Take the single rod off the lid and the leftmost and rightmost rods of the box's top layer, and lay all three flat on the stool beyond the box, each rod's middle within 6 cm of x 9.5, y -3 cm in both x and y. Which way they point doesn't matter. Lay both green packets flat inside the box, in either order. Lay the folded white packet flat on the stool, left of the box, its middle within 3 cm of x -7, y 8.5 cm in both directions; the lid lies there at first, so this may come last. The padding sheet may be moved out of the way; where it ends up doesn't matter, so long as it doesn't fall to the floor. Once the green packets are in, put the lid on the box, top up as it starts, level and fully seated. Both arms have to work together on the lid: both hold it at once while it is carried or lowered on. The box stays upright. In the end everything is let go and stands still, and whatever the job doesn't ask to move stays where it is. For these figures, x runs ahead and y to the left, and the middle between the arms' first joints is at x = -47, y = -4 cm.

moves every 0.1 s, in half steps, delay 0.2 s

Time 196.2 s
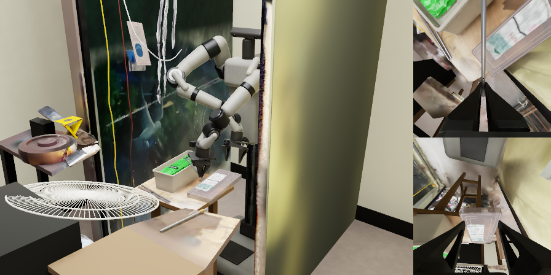C520 R529696709486596474586499449065e463606756 L491683641492599514592502540007e555581675

L465502492501462504494
L465504492501462504494
L468504488500460502494
L467510490500462502494
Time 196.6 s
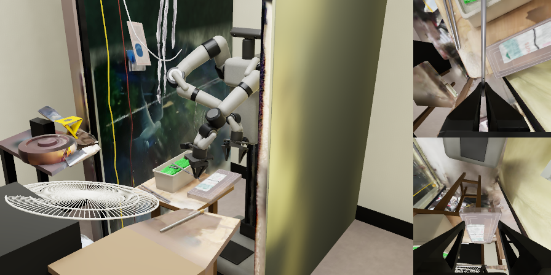C520 R529696709486596474586499449065e463606756 L486683638487599511577503564007e553582676

L468514486497464503494
L481544493500478502494
L491570502500494500494
L499562506
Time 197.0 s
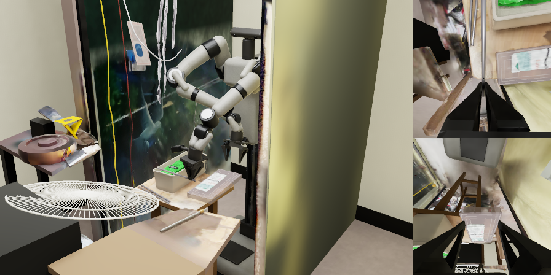C520 R529696709486596474586499449065e463606756 L481685636484598507560504580007e549585676

L496560507
L491556502
L492552498
L495550505
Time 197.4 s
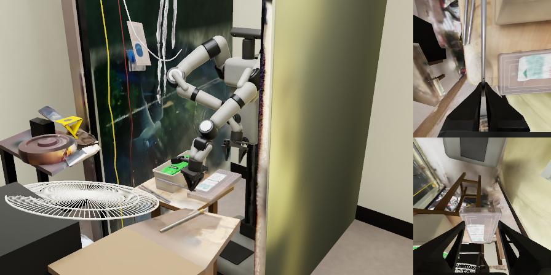C520 R529696709486596474586499449065e463606756 L481697636484599507559503580007e546594676

L495540505
L493530502
L494524501
L494520501
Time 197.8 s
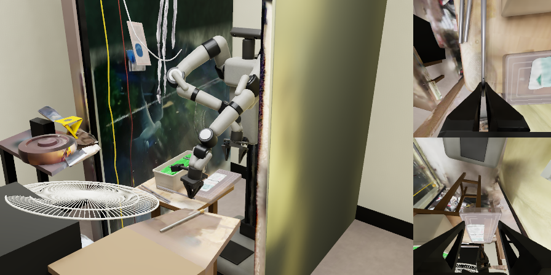C520 R529696709486596474586499449065e463606756 L482705636485599508559503580007e543599677

L493516502
L493516502
L494518501
L494518501
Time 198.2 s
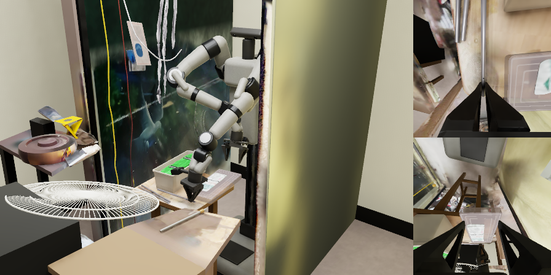C520 R529696709486596474586499449065e463606756 L481708636485599508559503580007e542602678

L493514502
L493508502
L494504501
L496502501
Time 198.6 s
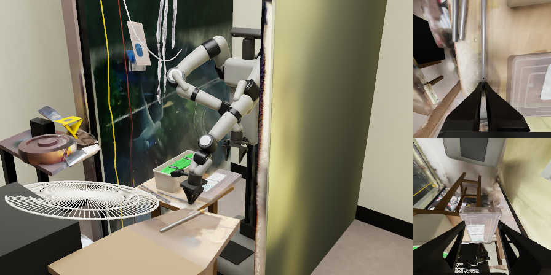C520 R529696709486596474586499449065e463606756 L481710636485599508560503580007e541604679

L496502501
hold
L496502501
hold
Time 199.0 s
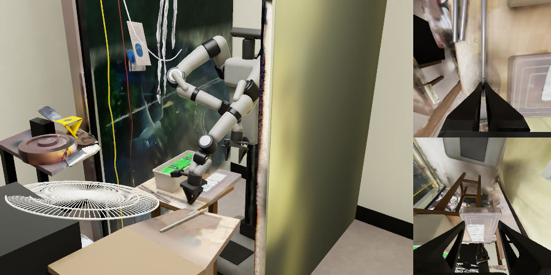C520 R529696709486596474586499449065e463606756 L481710636484599507560503580007e541604679

hold
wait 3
L500500500500500500514
L500500502500500500508
L500500500500500500506
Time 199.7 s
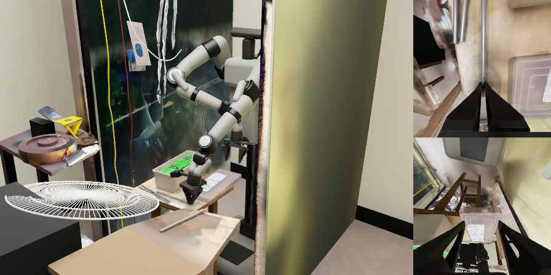C520 R529696709486596474586499449065e463606756 L481710636484598507560504580008e541605679

hold
hold
hold
hold
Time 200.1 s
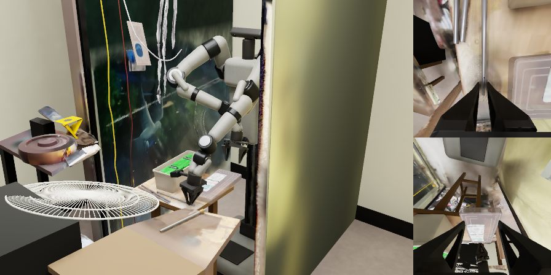C520 R529696709486596474586499449065e463606756 L480710636484598507560504580015e541604679

hold
L502476500
L504450499
L516440500499512498500
L538440489493520494500
L555464493492528490500
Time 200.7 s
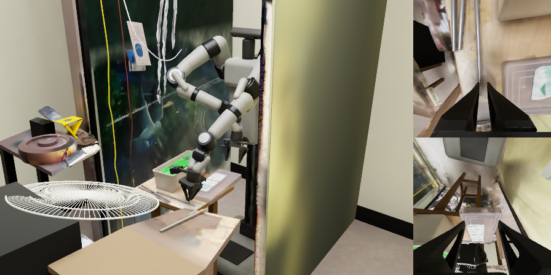C520 R529696709486596474586499449065e463606756 L480704639485598508564504577015e544599677

L553480502494536490500
L552488504494538490500
L550490504492534490500
L533490500493520494500
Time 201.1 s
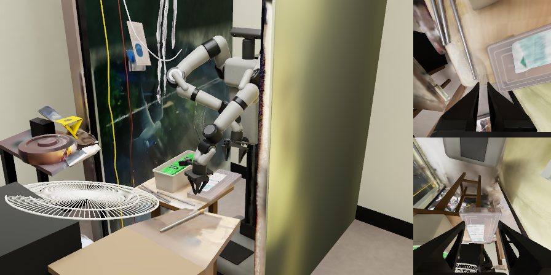C520 R529696709486596474586499449065e463606756 L490700640492599507580502560015e549591675

L525490500495518497500
L527492500495520497500
L531494499495520497500
L523492497495516497500
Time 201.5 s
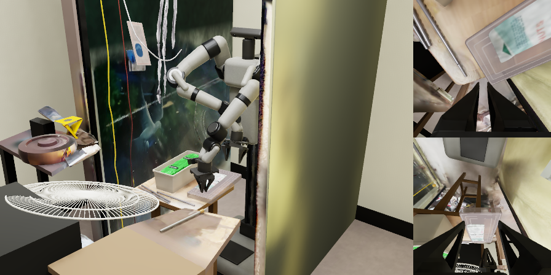C520 R529696709486596474586499449065e463606756 L496699641497600504589500546015e551588675

L519492498495512497500
L516494500496512499500
L519494498496512499500
L519496496497510497500
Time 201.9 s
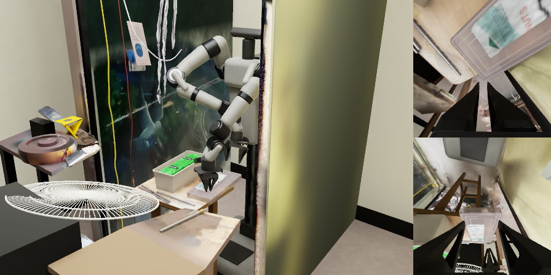C520 R529696709486596474586499449065e463606756 L499698642499600502593500537015e553585675

L515494497496508499500
L509496498
L507496498
L505498495
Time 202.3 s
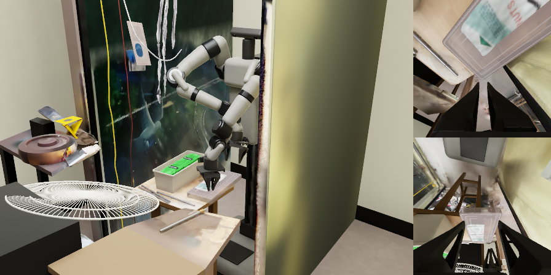C520 R529696709486596474586499449065e463606756 L502698642500600500595500532015e554584675

L505498495
L505498497
L505498497
L503498497
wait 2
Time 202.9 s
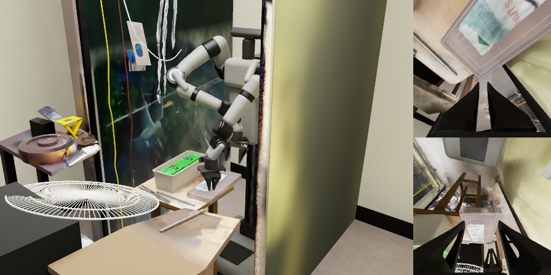C520 R529696709486596474586499449065e463605755 L502698642500600500595500532015e554583675

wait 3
Re509478480
Re519456463
R499498494e528444453
R501496488e533442450
R495500497e533448457
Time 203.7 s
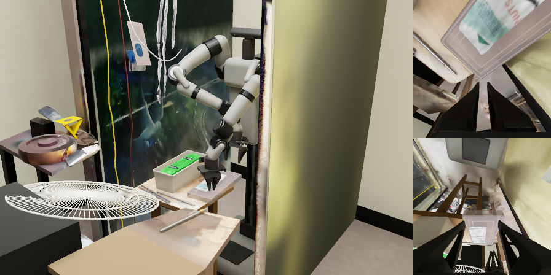C520 R529696710486596475586499449065e464601752 L502698641500600500595500532015e554583675

R495504503
R494502499
R494502501
hold
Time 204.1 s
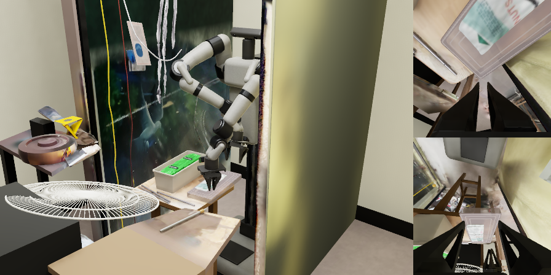C520 R529696709486596474586499449065e467596748 L502698641500600500595500532015e554583675

hold
hold
hold
hold
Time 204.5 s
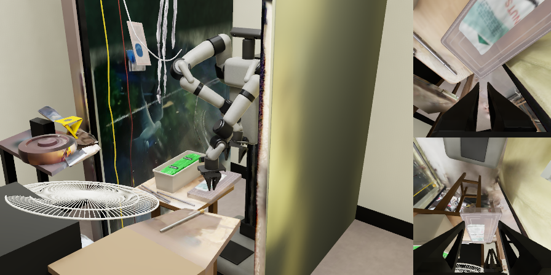C520 R529696709486596474586499449065e468594747 L502698641500600500595500532015e554583675

L500500500500500500540
L500500500500500500540
L500500500500500500540
L500500500500500500540
